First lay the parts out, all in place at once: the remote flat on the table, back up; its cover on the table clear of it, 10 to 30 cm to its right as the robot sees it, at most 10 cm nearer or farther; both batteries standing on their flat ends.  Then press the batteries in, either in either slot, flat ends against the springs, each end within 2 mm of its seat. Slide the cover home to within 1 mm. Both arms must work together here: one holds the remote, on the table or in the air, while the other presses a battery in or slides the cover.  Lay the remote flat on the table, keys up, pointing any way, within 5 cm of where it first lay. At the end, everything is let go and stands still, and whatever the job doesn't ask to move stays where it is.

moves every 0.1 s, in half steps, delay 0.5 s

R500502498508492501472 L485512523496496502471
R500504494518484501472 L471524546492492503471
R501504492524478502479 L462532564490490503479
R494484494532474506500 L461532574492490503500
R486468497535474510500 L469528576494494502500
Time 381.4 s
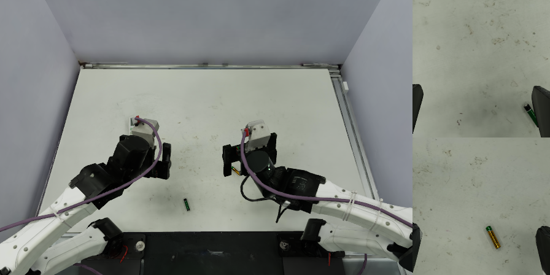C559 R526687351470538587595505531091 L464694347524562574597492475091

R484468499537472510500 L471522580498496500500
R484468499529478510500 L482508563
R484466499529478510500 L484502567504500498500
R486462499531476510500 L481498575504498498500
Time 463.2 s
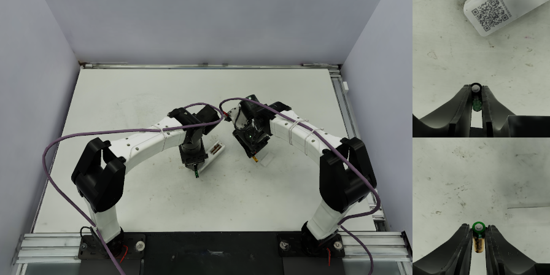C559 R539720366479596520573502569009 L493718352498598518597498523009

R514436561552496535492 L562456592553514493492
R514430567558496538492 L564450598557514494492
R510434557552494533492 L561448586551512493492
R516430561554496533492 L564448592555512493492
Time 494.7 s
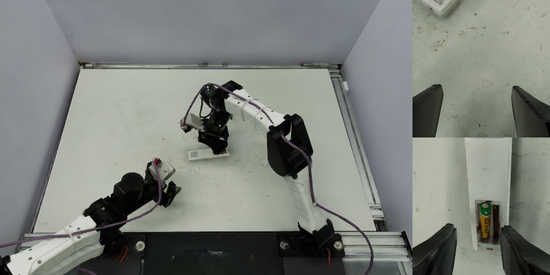C559 R508726371466592478494521597034 L477718339565541564571499429058

R494454508508534499500 L566470564519500481500
R492454505510526501500 L547462549519498481500
R492452507508534499500 L532458532517498483500
R492454507508544497500 L519462519515500487500
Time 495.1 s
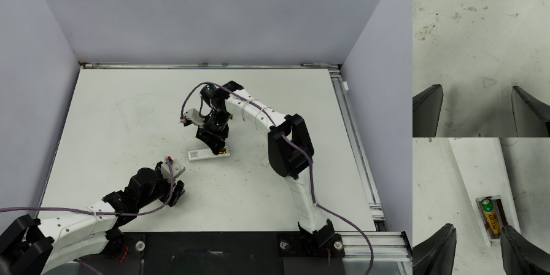C559 R509726372468593483519524595034 L481730343561552560571499429058

R492454507506554494500 L513472511511500491500
R490454507506560494500 L511476509508500493500
R490454505504562494500 L510480507506500492500
R490454505504564492500 L510482505506500494500
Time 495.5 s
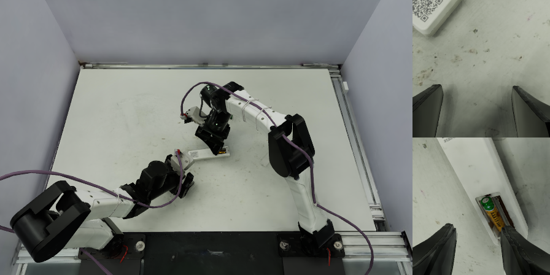C559 R509726372469594485530525592034 L487731350562549562571499429058

R490454505504564492500 L508488502
R490454505504564492500 L504492502
R488454505506564492500 L502496502
R488454507506564492500
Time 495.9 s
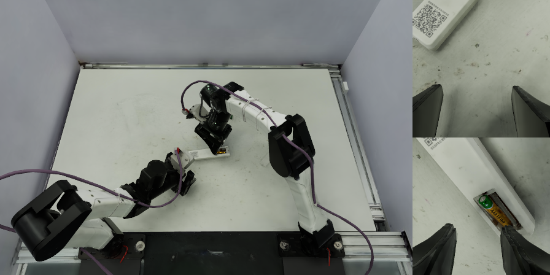C559 R509726372471595490553525581034 L488728351563544564571500430058

R488454507506564492500
R488454507506566492500
R488454507505566490500
R490454505505566490500
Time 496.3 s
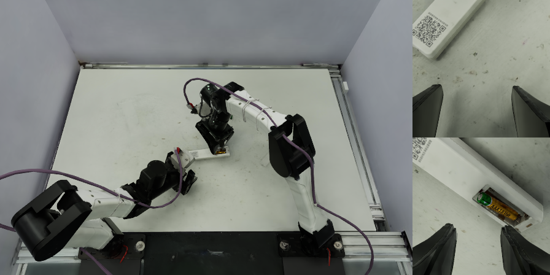C559 R510726372475597493573523565034 L489727351564542564571500429058

R488454507505564490500
R492460503503564488500
R492462503503564488500
R494468502501566486500
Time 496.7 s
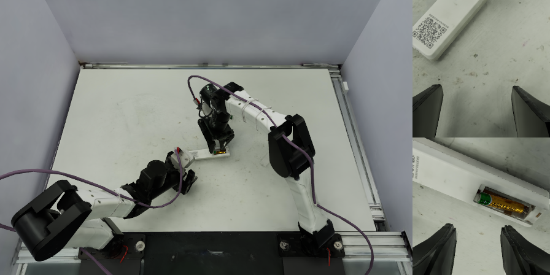C559 R509726372481598497590519539034 L489726352564542564571500430058

R494474502499566486500
R496478502499566484500
R496484500497566484500
R496492498497564482500
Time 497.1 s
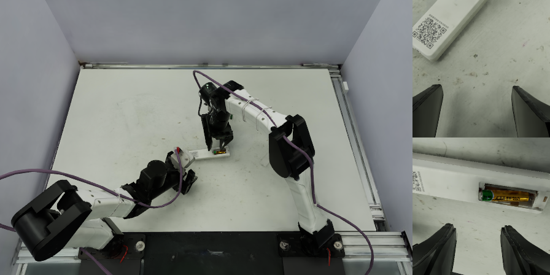C559 R509724373485599500598515512034 L489726352564542564571500430058

R496498494495564482500
R494498494497564482500
R493502492499552484500
R492504494501538488500
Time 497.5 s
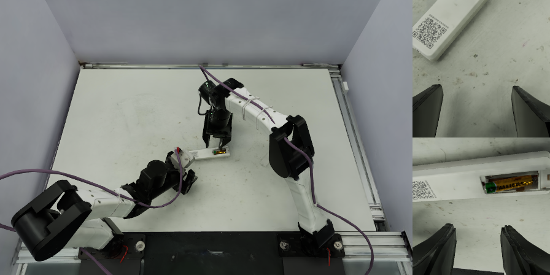C559 R508722373489599501599511487034 L489726352564542564571500430058

R492504494505524490500
R495508492505518490500
R495512492505514490500
R492512494504512492500
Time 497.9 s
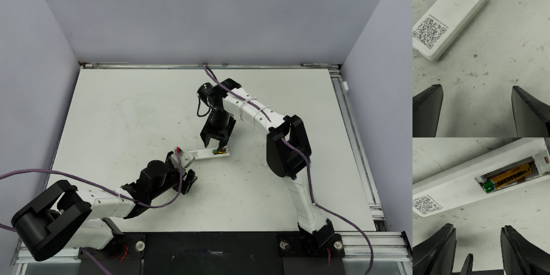C559 R507724372496600498591503458034 L489726352564542564571500430058

R492508498506510494500
R494506500506508494500
R496502502506506494500
R496498504508504495500
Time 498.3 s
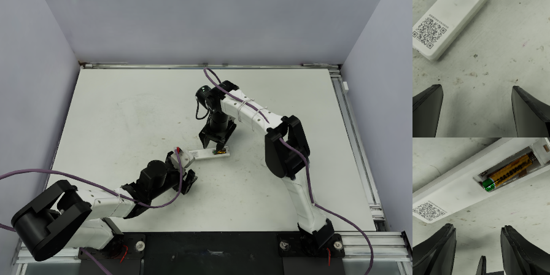C559 R507725370498600496587500450034 L489726352564542564571500430058

R496498504508504495500
R498496502508504495500
R498496502506504494500
R500496502504502496500
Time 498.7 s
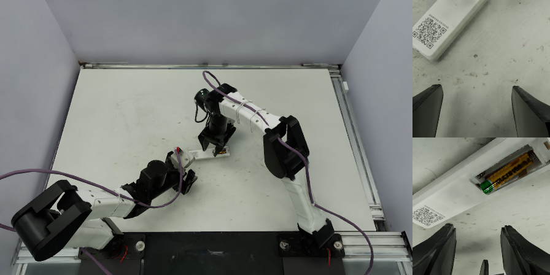C559 R506727369498600496585499448034 L489726352564542564571500430058

R504494504
R504494504
R502494502
R500494502
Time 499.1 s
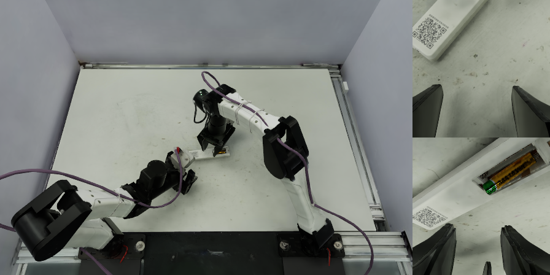C559 R505727369499600497585499447034 L489726352564542564571500430058

R500494500
R500494500
R507494508500510500500 L495500516500516500500
R515494515500520500500 L490502531500530500500
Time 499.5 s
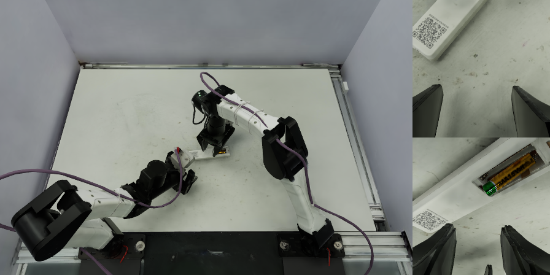C559 R505727370501600499585499447034 L489726352564542564571500430058

R523494521500530502500 L487504543500546500500
R526494526500534500500 L491508540500556500500
R525494520500528500500 L504506524500568500500
R515492513500518502500 L507506516502574500500
R508492502500508502500 L505508514500576498500
R504492498 L501512512500574498500
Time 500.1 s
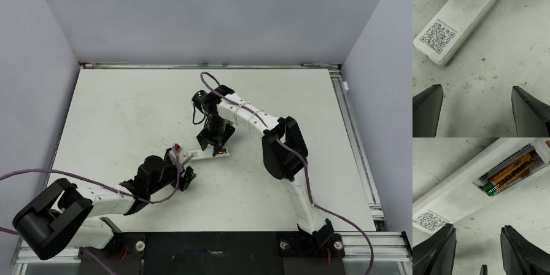C559 R506727370501600499583498444034 L487726356566542562569499428058

R504492496 L512526503496568498500
R502492496 L522534495496562498500
R502492498 L523534479494548498500
R500488500 L524534471492532498500
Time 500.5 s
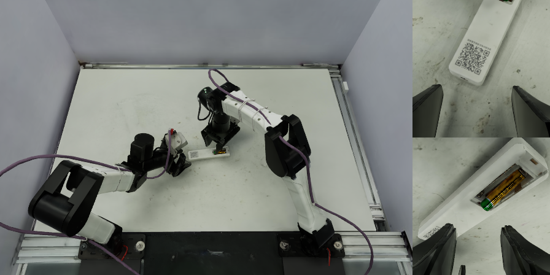C559 R508727373501600499575498434034 L485726368580542544549500413058

R498488502 L522528469494520498500
R498490502 L528526476494514496500
R498496502 L527524482494512496500
L529522484496510496500
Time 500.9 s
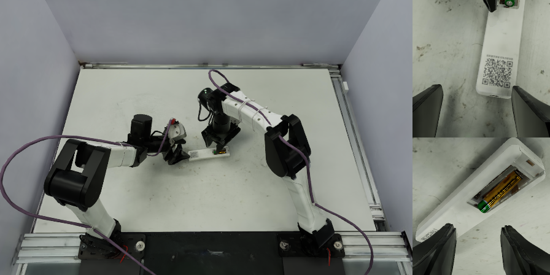C559 R509728373502600498575497434034 L487728374588542523525501403058

L525524484494508498500
L523520487496506498500
L523516491
L520516493
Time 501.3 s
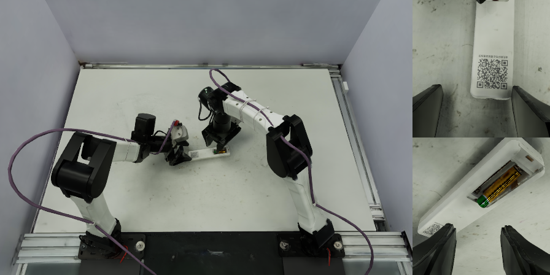C559 R509726373501600499575498434034 L489730373589541518520500402058

L516512493
L510510493
L506506494
L506506492
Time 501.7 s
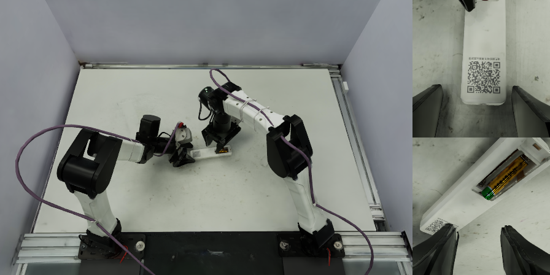C559 R509726373501600499575499433034 L492733372590541516518499402058

L504508492
L505508490
L505508490496502500460
L504506492496502500460
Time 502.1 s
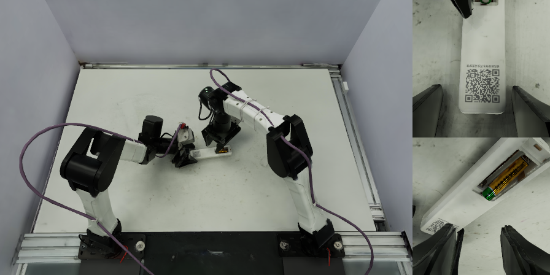C559 R509726373500600499575499433034 L493734372590541516518499402058

L502504492498502500460
L500502494498502500464
L500502496498502500464
L500502496498502500464
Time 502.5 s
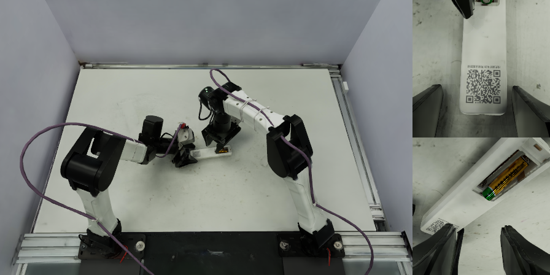C559 R509726373500600499575499433034 L494734372590541516518499402048

L500502496
L500502496
L500502496
L500502496
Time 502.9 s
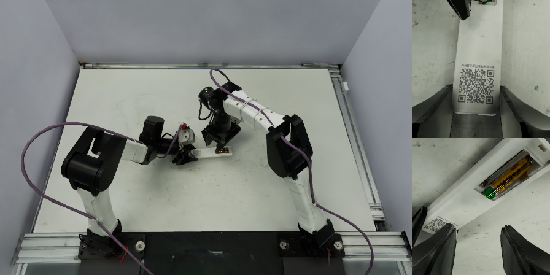C559 R509726373500600499575499433034 L494734372590541515517499402037

L500502496
L498502496
L498502496
hold
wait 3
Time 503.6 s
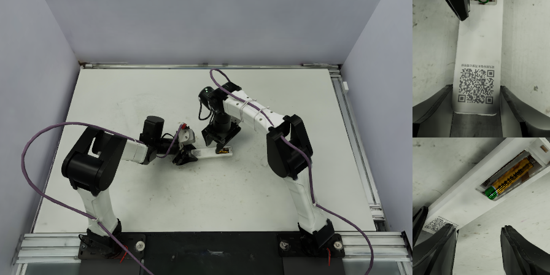C559 R509726373500600499575499433034 L494734372590541515517498401037

hold
L500498494500492500490
L501492490500484500490
L501492482500472500490
L502492476500462502490
L502490476502454502490
L499488486502448500490
L497488490504444498490
L494488496504442498490
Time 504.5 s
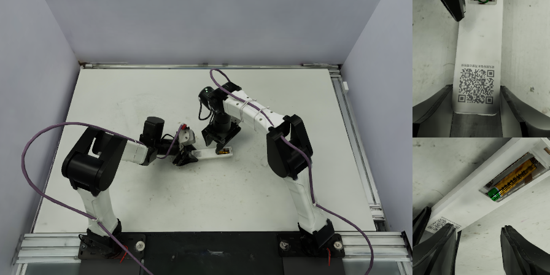C559 R509726373500600499575499433034 L494734370590541515518497402037

L492488496504442498490
L490488493502440498490
L486488493502440496490
L484488493504440496490
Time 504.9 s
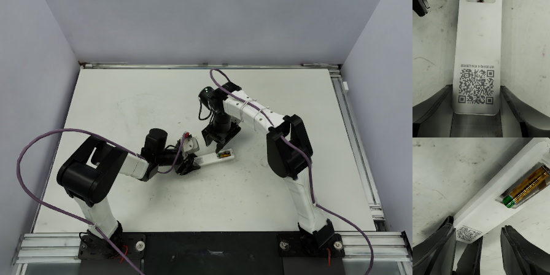C559 R509726373500600499575499433034 L496735363585543530534497406037

L482494501504448496490
L480502507504454496490
L477502513504466496490
L477502513502474496490
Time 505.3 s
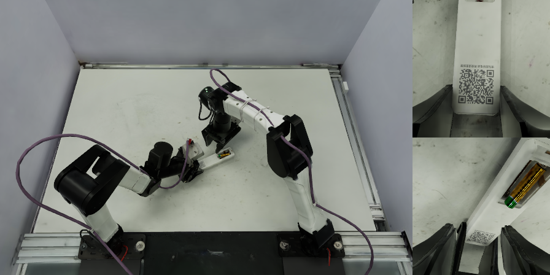C559 R509726373500600499575499433034 L498735359577544546552498415037

R492500494500490500500 L477502511502480496514
R485500485500480500500 L479502511502484498512
R487500485500482500500 L479502509504486498512
R483500485500478500500 L481500509504488498500
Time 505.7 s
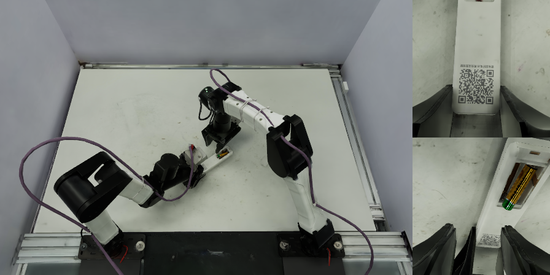C559 R509726373500600499575499433034 L498735357569543558565499424036

R479500481500476500500 L484500507502488498500
R477500481500474500500 L490500505502492500500
R479500485500478500500 L494500504
R485500491500484500500 L502500506
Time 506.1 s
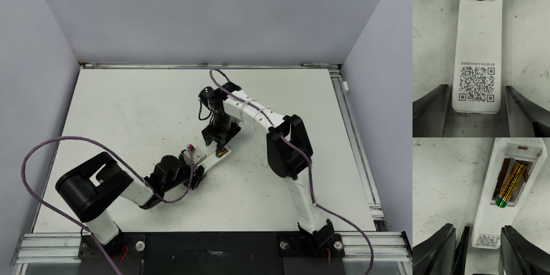C559 R509726373500600499576499435034 L498735357567543560567499426047

R488500495500488500500 L507502508
R492502496500492498500 L513502511
R492502496500492498500 L513502511
R490502497500494498500 L511502509
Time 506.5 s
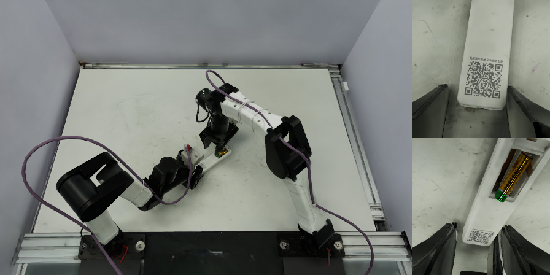C559 R507726370500600499582499442034 L496735358564542564571499430048

R492502498 L510502505
R496504496 L510502503
R504504496 L510502503
R506502498 L508502502498502502460
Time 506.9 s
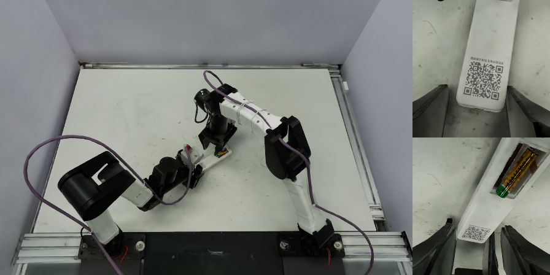C559 R506726370500600499583500444034 L496735359564541565572499430048

R506500500 L506502500498502502460
R504500500 L504502498498502502461
L502502496498502502461
L500502496498502500461
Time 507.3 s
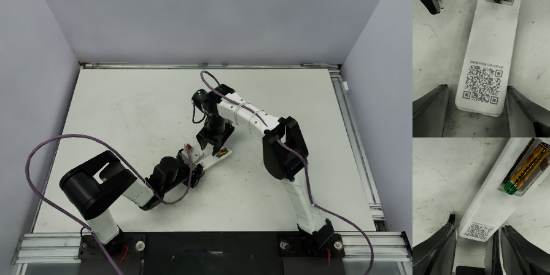C559 R505726370500600499584500446034 L496735360564541565572499430048

L500502496
L498502496
L498502496
L498502496
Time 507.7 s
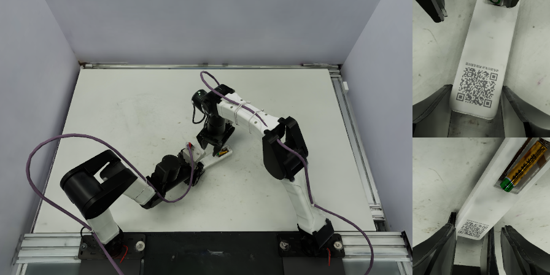C559 R505726370501600499585499447034 L497735361563541565572499431040

L498502496
L498502496
L498502496
L498502496
L498502496
L498502496
L498502496
L498502496
L498502496
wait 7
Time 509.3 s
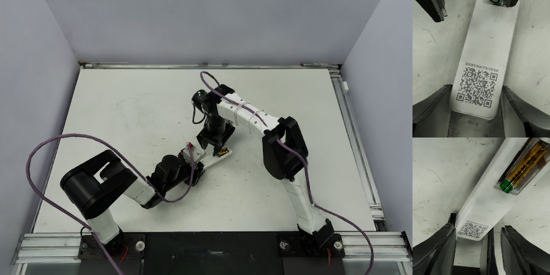C559 R506727370501600499585498447034 L497735360564541565572499430040

L500494500500500502519
L500484500500500502519
L500484500500500502518
L500486506
R504500500500512502500 L503486510
R510498497500526502500 L505484512506498496500
R512498497502536502500 L507488514506506496500
R508482501506544504500 L511492515506514496500
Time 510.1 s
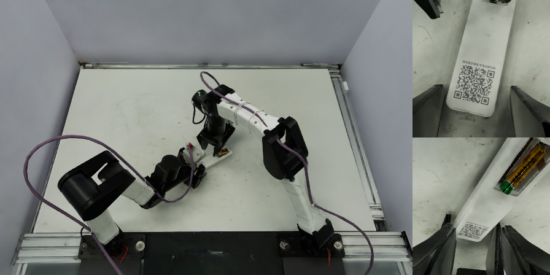C559 R506727370501600499585498447034 L497735359564544563571499429057

R503468510511548509500 L515496515506522496500
R503464514511550509500 L517498517506528496500
R505470512511550509500 L519502517504530496500
R505476510510550507500 L519506517504532498500
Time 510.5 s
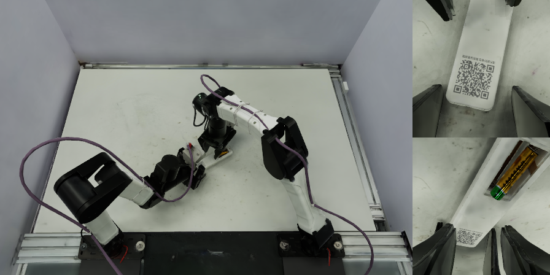C559 R508731367505600495581493442034 L497735359564544563571499429057

R501480510508538506500 L517506515504524498500
R497478516508526506500 L513506511502516500500
R493476518508516506500 L509506509502508502500
R493478516508510506500 L505506508
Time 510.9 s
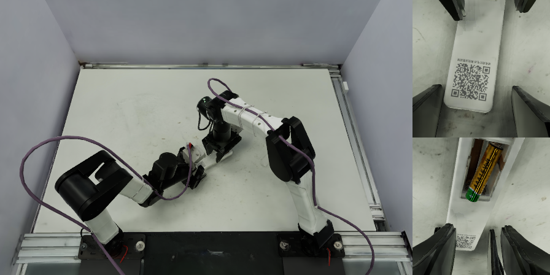C559 R510729366504600495569494428034 L498735359570543557564498423057

R495478514508506506500 L505506508
R495478512508506506500 L505506510
R495478510506504506500 L503506508
R498484506504502504500 L499506508
